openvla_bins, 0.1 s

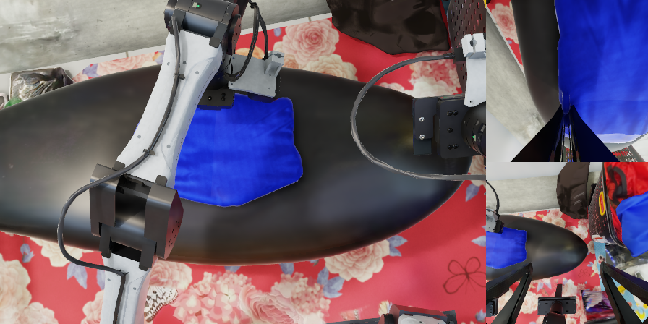R 264 -63 772, -3 -27 96, 99 -10 0, 98. L -45 -107 983, 0 26 97, -4 96 -26, 9. Camera 1237, 0 -26 -97

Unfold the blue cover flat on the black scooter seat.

128 128 128 128 128 128 255 128 128 128 128 129 128 63
